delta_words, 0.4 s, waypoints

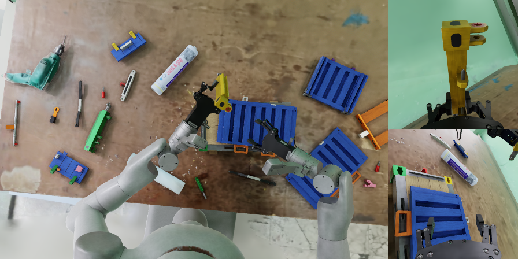R 199 1002 109, -72 40 56, 22 -63 74, 71. L 68 864 222, 58 -32 75, 81 34 -47, 22. Camera 1150, 0 99 12, 100 0 0

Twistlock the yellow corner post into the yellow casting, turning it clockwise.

R right 0 tipaway 0 L left 20 down 59 away 21 tipnear 18 ccw 16 tipright 10 close 22
